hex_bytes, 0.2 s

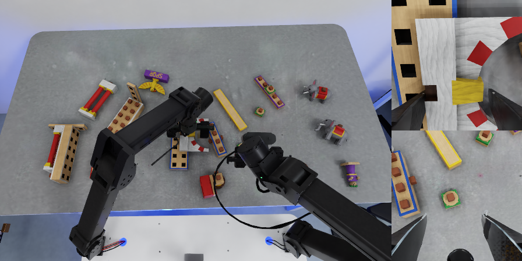R 168 705 248, 0 79 61, 100 1 0, 54. L -28 819 341, 0 100 1, 100 0 -2, 63. Camera 847, 0 91 41, 100 0 0

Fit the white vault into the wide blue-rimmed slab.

8008008008008008006517FE80579380080080038F
